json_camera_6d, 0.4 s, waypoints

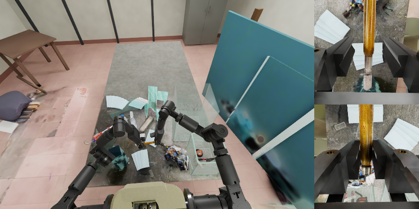R -7 277 1027, -13 66 74, -14 -75 65, 14. L -97 284 1017, 33 58 74, 13 75 -65, 41. Camera 1268, -2 -65 -76
{"right": {"position": [-0.007, 0.277, 1.027], "rotation": [-0.982, 0.018, -0.188, -0.138, -0.749, 0.648], "gripper": 0.014}, "left": {"position": [-0.097, 0.284, 1.017], "rotation": [0.934, -0.314, -0.172, 0.132, 0.748, -0.650], "gripper": 0.041}}

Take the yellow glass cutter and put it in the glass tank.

{"right": {"position": [0.062, 0.255, 1.017], "rotation": [-0.981, 0.021, -0.191, -0.143, -0.748, 0.649], "gripper": 0.000}, "left": {"position": [-0.148, 0.273, 0.989], "rotation": [0.933, -0.318, -0.169, 0.138, 0.749, -0.648], "gripper": 0.078}}
